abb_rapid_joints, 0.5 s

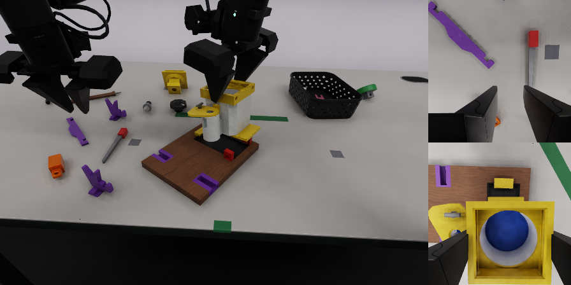R joints 46 115 87 -53 -3 -8, 275 -16 133, 10 15 -98, 83 -56 0, 70. L joints -18 82 45 -41 -2 -14, 250 254 99, 16 0 -99, -5 -100 0, 27. Camera -110 -2 301, 80 2 -60, 4 -100 2
T_ROB_R: MoveAbsJ [46.1,115.3,87.3,-53.2,-2.6,-8.1], vmax, fine, tool0;
T_ROB_R: g_MoveTo 70.0;
T_ROB_L: MoveAbsJ [-18.4,81.6,44.9,-40.5,-1.7,-14.1], vmax, fine, tool0;
T_ROB_L: g_MoveTo 27.3;

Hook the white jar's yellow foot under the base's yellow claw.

T_ROB_R: MoveAbsJ [47.0,117.8,87.8,-50.9,-2.4,-6.1], vmax, fine, tool0;
T_ROB_R: g_MoveTo 51.7;
T_ROB_L: g_MoveTo 26.2;
